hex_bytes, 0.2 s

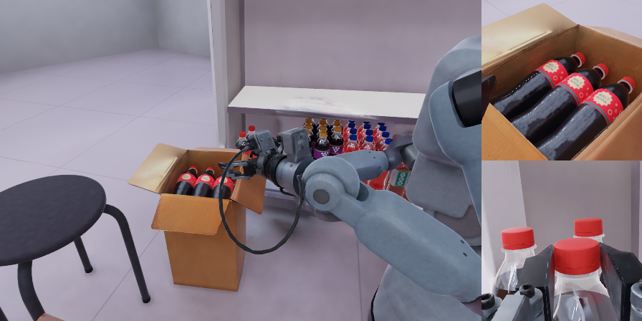R 85 530 1078, -56 -10 82, 82 1 57, 28. L -13 373 635, -56 28 77, 81 1 59, 101. Camera 769, 0 51 86, 100 0 0

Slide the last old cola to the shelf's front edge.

7EF7F780080C7FF805716800800800800800800000
